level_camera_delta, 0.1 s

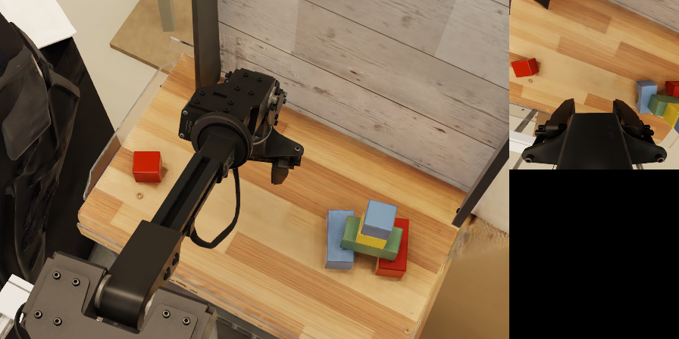R -4 753 328, 1 100 1, 99 0 -13, 48. Camera 870, 0 92 40, 100 0 0

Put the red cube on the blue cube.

R464515512499493501500
